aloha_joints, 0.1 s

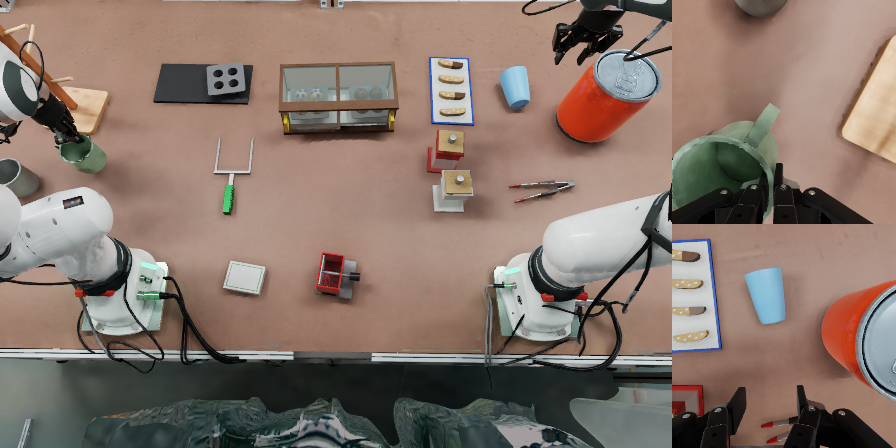R joints 8 -10 -13 -131 -4 121 2, 483 -576 279, 0 -3 -100, -8 -100 3, 50. L joints 25 -8 -2 -158 0 152 -84, 360 692 113, 2 2 -100, 95 31 3, 8. Camera -234 -27 1034, 36 1 -93, 1 -100 -1
[0.441, -0.131, -0.029, -2.755, -0.002, 2.644, -1.458, 0.09, 0.148, -0.179, -0.233, -2.286, -0.066, 2.108, 0.036, 0.57]

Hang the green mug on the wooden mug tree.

[0.387, -0.229, 0.023, -2.764, -0.104, 2.603, -1.237, 0.00, 0.163, -0.126, -0.229, -2.233, -0.020, 2.098, 0.020, 0.56]
